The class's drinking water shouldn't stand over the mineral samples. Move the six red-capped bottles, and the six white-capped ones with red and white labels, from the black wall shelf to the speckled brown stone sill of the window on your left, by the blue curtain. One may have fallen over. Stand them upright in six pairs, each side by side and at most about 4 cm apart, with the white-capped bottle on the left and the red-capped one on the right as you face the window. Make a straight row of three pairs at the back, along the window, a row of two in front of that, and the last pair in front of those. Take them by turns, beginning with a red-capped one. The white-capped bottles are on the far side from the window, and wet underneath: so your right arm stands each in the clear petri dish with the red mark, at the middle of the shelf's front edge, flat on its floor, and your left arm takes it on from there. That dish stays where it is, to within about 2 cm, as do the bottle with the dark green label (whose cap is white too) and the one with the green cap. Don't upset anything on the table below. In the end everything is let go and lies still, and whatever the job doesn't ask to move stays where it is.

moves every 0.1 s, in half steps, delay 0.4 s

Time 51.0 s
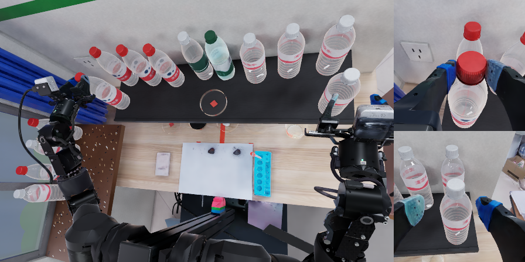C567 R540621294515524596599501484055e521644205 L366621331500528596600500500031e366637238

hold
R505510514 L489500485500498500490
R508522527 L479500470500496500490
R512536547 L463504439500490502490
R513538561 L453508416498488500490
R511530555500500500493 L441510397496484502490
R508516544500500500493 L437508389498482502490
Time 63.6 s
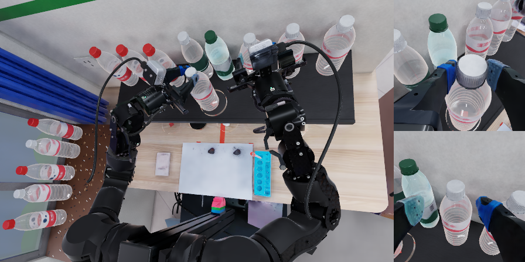C567 R495621329475524594597501525055e519640238 L457625322572530563566500425030e391642258

hold
hold
hold
hold
L482500496500498500490
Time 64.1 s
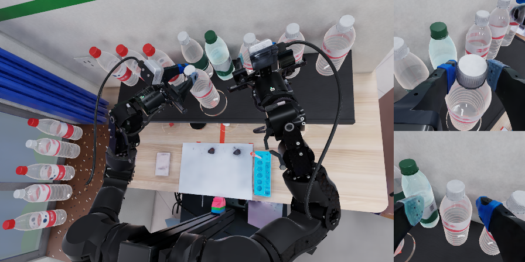C567 R495621329475524594597501525055e519640238 L457622322572528563566500425030e391642259

L463500493500496500490
L430506484498492500490
L406512476496488502490
L383510470496484502490
L373506466498482502490
L369508465498478504490
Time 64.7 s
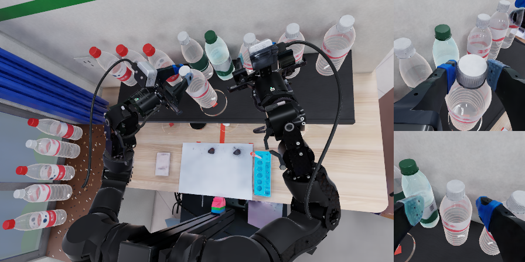C567 R495621329475524594597501525055e519640238 L452621320572525565567500426030e388642256

L369510465498476504490
L370510463498472502490
L371508465498468502490
L370508461498466502490
L370508459496462502490
